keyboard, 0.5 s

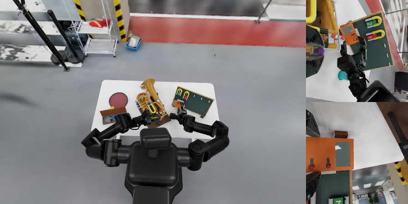R 247 1362 691, -5 45 89, 21 -87 45, 68. L 44 1232 512, 76 51 39, 46 0 -89, 15. Camera 1415, -1 88 47, 100 1 0

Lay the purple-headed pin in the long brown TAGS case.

R> d3 f4 w7 x12 L> a1 r12 x11
